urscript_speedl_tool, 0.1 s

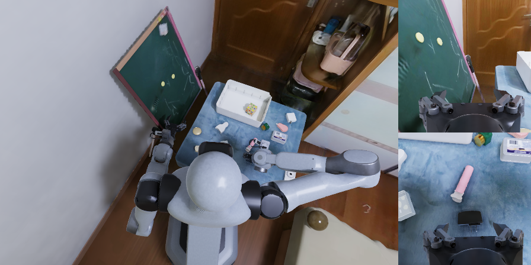R 321 1204 457, 11 93 36, 96 0 -29, 85. L -120 1164 713, 23 28 93, 97 0 -23, 90. Camera 1289, 1 89 46, 100 -1 0

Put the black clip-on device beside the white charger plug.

speedl(in_tool([0.012, 0.004, -0.002, 0.00, 0.00, 0.00]), a=5) # right
rq_move(11) # right
speedl(in_tool([0.000, 0.000, 0.000, 0.00, 0.00, 0.00]), a=5) # left
rq_move(0) # left
